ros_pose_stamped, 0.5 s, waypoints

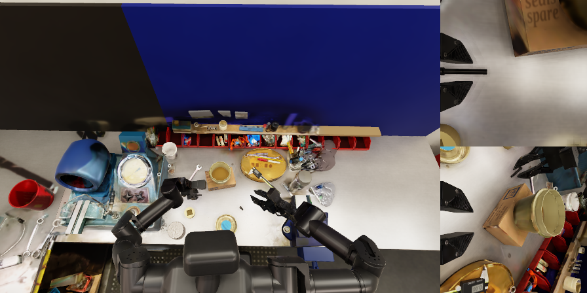R 388 -213 172, 49 59 -65, 77 -64 -1, 28. L 422 128 18, 1 -26 -97, -100 -4 0, 25. Camera 61 -39 1402, 45 2 -89, 2 -100 -1
right_pose: {position: {x: 0.3877, y: -0.2125, z: 0.1722}, orientation: {x: -0.823, y: -0.383, z: -0.380, w: 0.180}}
right_gripper: {position: 0.0276}
left_pose: {position: {x: 0.4221, y: 0.1277, z: 0.0180}, orientation: {x: 0.714, y: -0.688, z: 0.094, w: 0.091}}
left_gripper: {position: 0.0251}

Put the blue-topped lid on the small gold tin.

right_pose: {position: {x: 0.3879, y: -0.2126, z: 0.1722}, orientation: {x: -0.823, y: -0.382, z: -0.380, w: 0.180}}
right_gripper: {position: 0.0280}
left_pose: {position: {x: 0.4082, y: 0.1124, z: 0.0558}, orientation: {x: 0.725, y: -0.675, z: 0.098, w: 0.092}}
left_gripper: {position: 0.0659}
